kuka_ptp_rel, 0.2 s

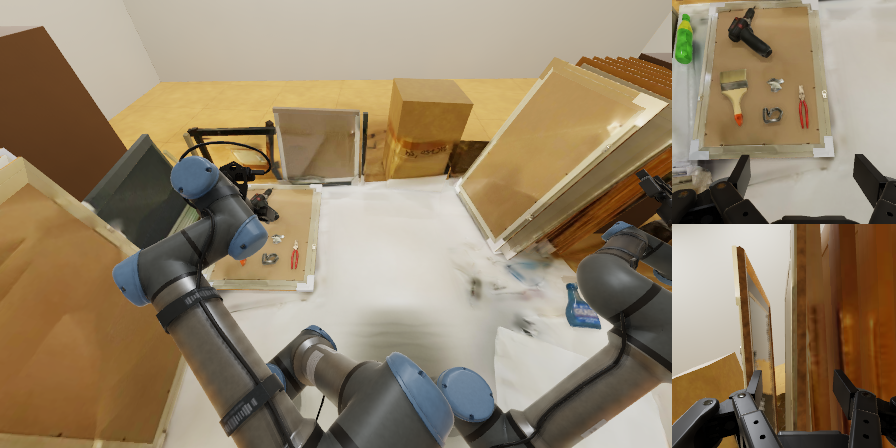R joints -146 -140 -55 32 145 34, 523 -890 486, 99 -1 16, 4 -93 -35, 64. L joints -46 -54 -110 -84 70 41, 381 308 441, 49 0 -87, -3 -100 -2, 87. Camera -128 58 972, 68 1 -73, 1 -100 -1

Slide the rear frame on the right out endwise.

R: PTP_REL {A1 2.08, A2 -1.24, A3 -0.89, A4 1.54, A5 -1.99, A6 -0.94}
R: GRIP(48.8)
